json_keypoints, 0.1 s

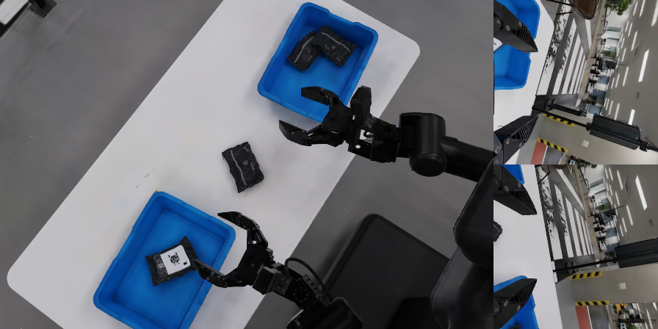R 481 -155 230, 97 8 -24, 3 -97 -22, 104. L 466 201 247, 99 7 -12, 10 -96 24, 104. Camera 294 275 1298, 16 -23 -96, -83 -56 0
{"right": {"points": [364.5, -165.1, 259.0, 478.8, -94.5, 244.1, 482.4, -215.6, 216.5]}, "left": {"points": [347.6, 191.9, 261.4, 472.8, 140.9, 262.0, 460.1, 260.7, 231.7]}}

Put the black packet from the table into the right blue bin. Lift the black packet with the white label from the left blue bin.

{"right": {"points": [372.1, -136.9, 247.6, 486.6, -69.5, 223.0, 484.3, -190.4, 194.7]}, "left": {"points": [355.1, 191.4, 251.0, 482.9, 148.3, 243.4, 459.9, 265.3, 208.5]}}
